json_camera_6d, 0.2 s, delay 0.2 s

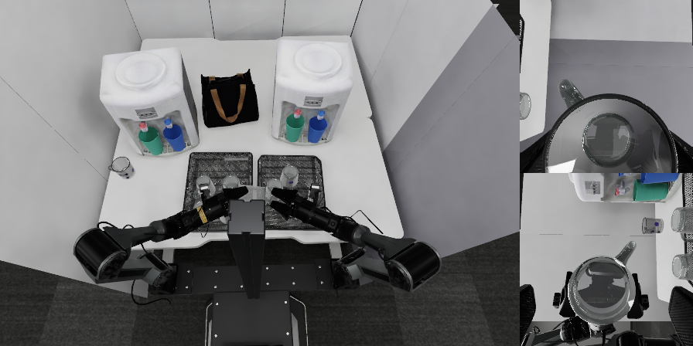R 48 79 895, -90 -38 21, 0 48 88, 92. L -49 71 898, 89 -40 22, 1 -48 -88, 70. Camera 1091, 1 -47 -88
{"right": {"position": [0.048, 0.079, 0.895], "rotation": [0.436, -0.787, 0.436, -0.003, 0.483, 0.875], "gripper": 0.092}, "left": {"position": [-0.049, 0.071, 0.898], "rotation": [-0.455, -0.784, 0.423, 0.009, -0.479, -0.878], "gripper": 0.070}}

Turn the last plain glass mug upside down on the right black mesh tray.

{"right": {"position": [0.021, 0.078, 0.894], "rotation": [0.437, -0.786, 0.437, -0.004, 0.484, 0.875], "gripper": 0.086}, "left": {"position": [-0.049, 0.071, 0.898], "rotation": [-0.454, -0.785, 0.422, 0.008, -0.477, -0.879], "gripper": 0.029}}
